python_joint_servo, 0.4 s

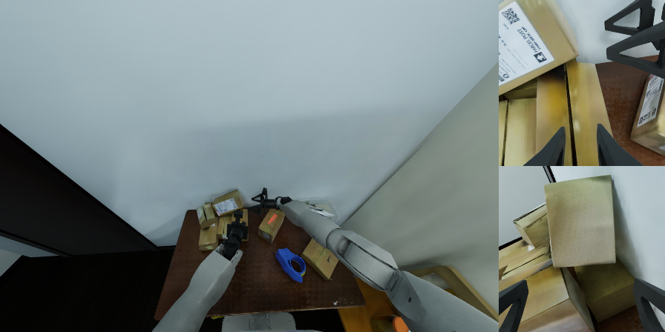R joints -38 -18 61 43 -49 7 56, 645 45 164, 15 97 -21, 92 -21 -33, 89. L joints -9 24 -29 -107 33 29 -29, 508 110 195, 80 -11 -59, -13 -99 0, 26. Torso joints -100. Base. Camera 156 61 932, 74 0 -67, 0 -100 0
right.servo_j([-0.656, -0.306, 1.057, 0.747, -0.851, 0.114, 0.979])
right.gripper.move(0.089)
left.servo_j([-0.151, 0.416, -0.508, -1.865, 0.570, 0.512, -0.511])
left.gripper.move(0.026)
torso.move(-0.100)
base.move(0.000, 0.000, 0.000)

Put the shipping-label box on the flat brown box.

right.servo_j([-0.659, -0.268, 1.052, 0.690, -0.856, 0.149, 0.992])
left.servo_j([-0.155, 0.415, -0.504, -1.850, 0.564, 0.480, -0.519])
left.gripper.move(0.022)
